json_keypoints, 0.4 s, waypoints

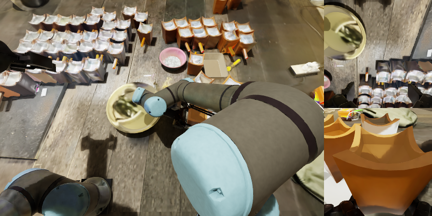R 352 -150 47, -15 -83 -54, -98 18 0, 78. L 371 369 422, 46 0 -89, -2 100 -1, 88. Camera 78 4 770, 42 0 -91, 0 -100 0
{"right": {"points": [370.4, -50.6, 112.1, 400.1, -158.4, 46.8, 304.1, -140.9, 47.0]}, "left": {"points": [316.4, 369.1, 529.0, 370.4, 422.5, 421.7, 372.2, 314.9, 423.0]}}

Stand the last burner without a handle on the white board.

{"right": {"points": [370.7, -50.6, 102.9, 379.9, -155.0, 37.9, 323.7, -144.6, 38.3]}}
